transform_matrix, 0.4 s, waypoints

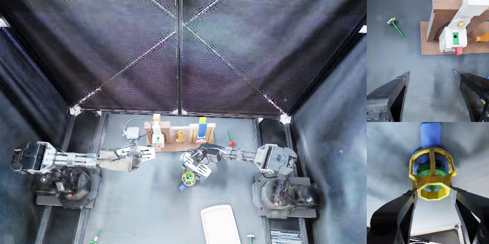R 68 -63 61, -27 21 -94, -58 -82 -1, 43. L 136 157 218, 57 -1 -82, 9 -99 7, 61. Camera -240 -37 1267, 44 1 -90, 4 -100 1
right matrix: 0.768 -0.579 -0.273 0.068 -0.541 -0.815 0.207 -0.063 -0.342 -0.012 -0.940 0.061; gripper: 0.043
left matrix: 0.819 0.095 0.566 0.136 0.119 -0.993 -0.006 0.157 0.562 0.072 -0.824 0.218; gripper: 0.061

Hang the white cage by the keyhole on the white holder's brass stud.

right matrix: 0.765 -0.580 -0.281 0.068 -0.546 -0.815 0.196 -0.065 -0.343 0.004 -0.939 0.056; gripper: 0.056
left matrix: 0.819 0.095 0.566 0.136 0.120 -0.993 -0.007 0.157 0.562 0.073 -0.824 0.218; gripper: 0.062
